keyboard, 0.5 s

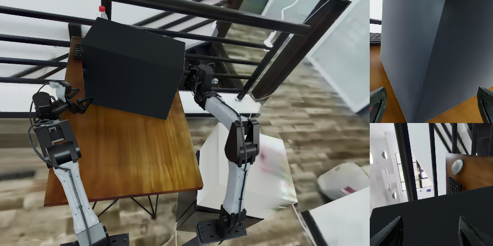R 206 603 825, -14 25 96, 0 97 -25, 60. L -249 769 700, 60 -2 80, 77 -25 -59, 97. Camera 846, 22 75 63, 96 -28 0

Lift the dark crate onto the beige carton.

R> d2 r2 s1
